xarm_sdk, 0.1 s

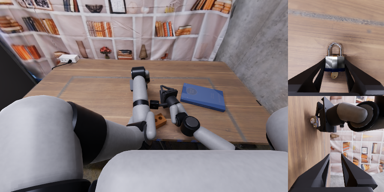R 523 -38 114, 93 36 -5, 6 0 100, 31. L 632 94 20, 52 4 -85, 10 -100 2, 50. Base. Camera 62 58 541, 69 0 -72, 0 -100 0
right.set_servo_cartesian([522.6, -38.2, 114.2, 92.9, -1.2, 110.9])
right.set_gripper_position(296)
left.set_servo_cartesian([632.0, 94.2, 20.1, 178.8, -31.5, 6.1])
left.set_gripper_position(477)
base.move(0.0, 0.0, 0.0)

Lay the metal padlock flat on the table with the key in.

right.set_servo_cartesian([523.0, -38.4, 114.7, 93.0, -1.2, 110.9])
right.set_gripper_position(311)
left.set_servo_cartesian([630.7, 94.8, 18.1, 179.4, -31.0, 6.0])
left.set_gripper_position(85)
